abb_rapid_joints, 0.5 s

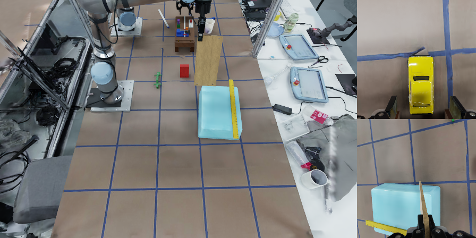R joints 97 -79 74 -81 -115 -168, 549 -288 375, -4 -43 -90, 6 90 -43, 7. L joints -69 -100 -119 -49 90 -64, 494 426 80, 0 0 -100, 100 -7 0, 70. Camera 434 -1117 997, 0 49 -87, 100 -1 -1
T_ROB_R: MoveAbsJ [96.8,-79.3,74.1,-80.6,-115.3,-168.3], vmax, fine, tool0;
T_ROB_R: g_MoveTo 7.3;
T_ROB_L: MoveAbsJ [-68.6,-100.5,-119.1,-49.5,90.1,-64.2], vmax, fine, tool0;
T_ROB_L: g_MoveTo 69.7;

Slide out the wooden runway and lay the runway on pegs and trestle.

T_ROB_R: MoveAbsJ [80.2,-91.6,83.5,-81.5,-74.6,-187.6], vmax, fine, tool0;
T_ROB_R: g_MoveTo 0.0;
T_ROB_L: g_MoveTo 70.0;
